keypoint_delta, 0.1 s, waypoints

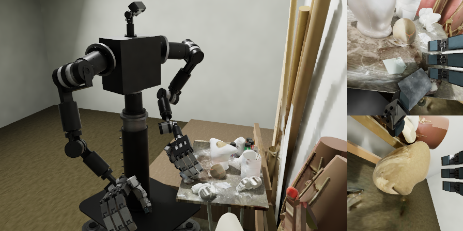R -132 799 1032, 58 77 -28, 52 -8 85, 114, tips -112 -40 144, -161 -173 131, -137 -196 130, -110 -215 123. L 70 865 1507, 41 90 17, 66 -16 -73, 69, tips -109 54 138, -127 135 137, -101 153 137, -76 172 130. Base. Head 28 52. Camera 895, 0 34 94, 100 0 0

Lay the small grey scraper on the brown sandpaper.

R500500500500500500500500501i500500500m501501500r500500500 L501502502509498486489504508t500498501i493509500m492510500r492510500 B500500500 E498500
